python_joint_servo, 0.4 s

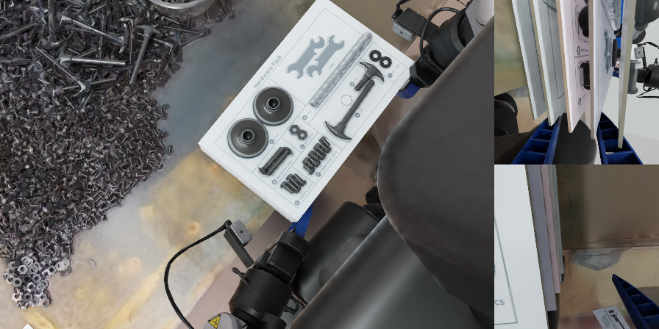R joints 15 -70 35 -109 145 -41 128, 142 -392 28, 16 -1 -99, 2 -100 1, 102. L joints 11 24 -39 -74 -62 -43 -39, 122 -32 43, 20 -92 -34, 1 -34 94, 40. Camera 152 99 1002, 12 -13 -99, -74 -67 0
right.servo_j([0.263, -1.213, 0.606, -1.903, 2.532, -0.718, 2.237])
right.gripper.move(0.102)
left.servo_j([0.193, 0.412, -0.681, -1.294, -1.074, -0.749, -0.686])
left.gripper.move(0.040)

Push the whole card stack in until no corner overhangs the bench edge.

right.servo_j([0.199, -1.211, 0.605, -1.889, 2.499, -0.735, 2.219])
left.servo_j([0.155, 0.404, -0.663, -1.282, -1.065, -0.740, -0.714])
